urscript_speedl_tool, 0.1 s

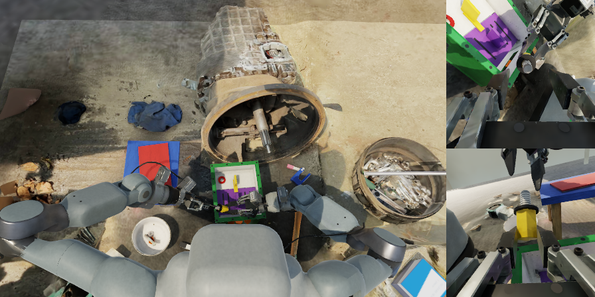R -2 1340 293, -98 17 -10, -8 16 98, 24. L -63 1289 299, 77 64 -3, 50 -64 -58, 49. Camera 1583, -1 93 38, 100 1 0

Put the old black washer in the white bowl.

speedl(in_tool([0.000, 0.000, 0.000, 0.00, 0.00, 0.00]), a=5) # right
rq_move(255) # right
speedl(in_tool([0.000, -0.010, 0.036, 0.07, -0.04, -0.03]), a=5) # left
rq_move(129) # left
